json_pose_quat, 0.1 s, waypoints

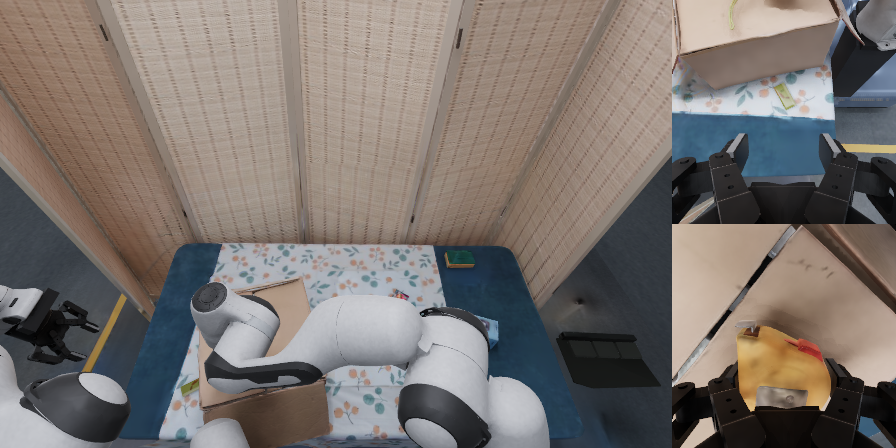R 303 334 213, 3 7 -100, -84 54 1, 63. L 283 665 323, 1 -50 -86, -100 -3 0, 60. Camera -50 63 1132, 68 0 -74, 2 -100 1
{"right": {"position": [0.303, 0.334, 0.213], "rotation": [0.031, -0.480, 0.877, 0.023], "gripper": 0.063}, "left": {"position": [0.283, 0.665, 0.323], "rotation": [0.183, 0.694, -0.671, 0.186], "gripper": 0.060}}

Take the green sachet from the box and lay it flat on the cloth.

{"right": {"position": [0.309, 0.340, 0.197], "rotation": [0.036, -0.474, 0.879, 0.019], "gripper": 0.050}, "left": {"position": [0.283, 0.664, 0.324], "rotation": [0.185, 0.694, -0.671, 0.186]}}
